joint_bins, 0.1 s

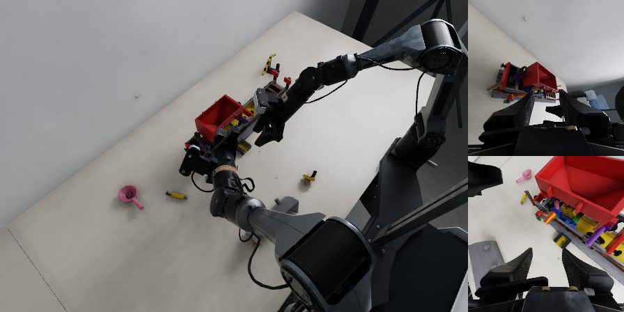R joints 31 111 -69 44 28 -42, 367 -8 109, 29 54 -79, 65 -72 -25, 56. L joints -9 98 -42 51 -39 -96, 405 122 193, 72 -61 -34, -7 -54 84, 47. Camera 103 413 797, 34 -40 -85, -76 -65 0

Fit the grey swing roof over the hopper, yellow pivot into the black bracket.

131 129 126 127 135 136 144 128 128 128 128 128 128 120
